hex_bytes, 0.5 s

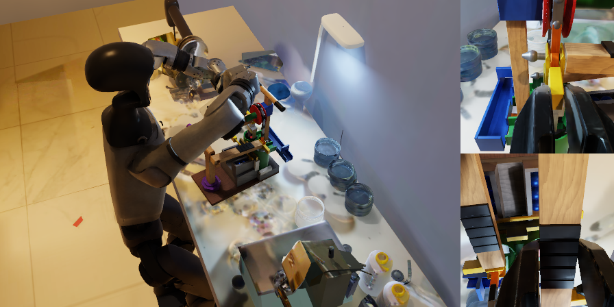R 9 842 856, -3 99 15, -49 -14 86, 22. L 45 856 917, 50 20 -84, -86 0 -51, 8. Camera 1028, 0 75 67, 100 0 0

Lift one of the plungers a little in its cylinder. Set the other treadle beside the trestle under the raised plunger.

804802800800800800FFF800800800800800800BB7
